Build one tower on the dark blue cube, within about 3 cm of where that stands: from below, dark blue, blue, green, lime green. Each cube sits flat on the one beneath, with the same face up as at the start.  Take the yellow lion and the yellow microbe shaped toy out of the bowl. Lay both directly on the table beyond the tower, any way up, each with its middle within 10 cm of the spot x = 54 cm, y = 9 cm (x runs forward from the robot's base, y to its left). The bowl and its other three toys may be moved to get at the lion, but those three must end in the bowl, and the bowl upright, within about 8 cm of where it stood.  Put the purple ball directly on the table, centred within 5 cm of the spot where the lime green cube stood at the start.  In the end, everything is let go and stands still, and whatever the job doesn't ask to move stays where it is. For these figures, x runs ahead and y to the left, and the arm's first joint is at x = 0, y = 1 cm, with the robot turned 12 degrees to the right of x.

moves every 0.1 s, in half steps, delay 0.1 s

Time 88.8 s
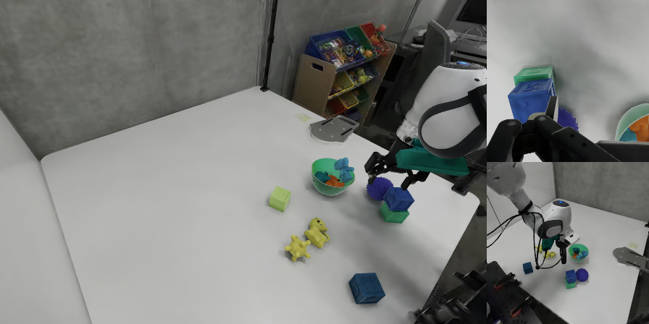C541 R608625367500600499401500515088e636475293

R565498515501484498500
R560502515503490499500
R556502514503492499500
R539502507503494499500
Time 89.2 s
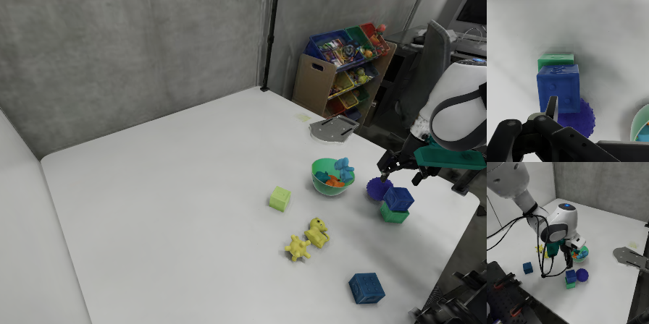C541 R618624370500600499400500510088e640475294

R532506507
R525510505
R523512506
R523514506
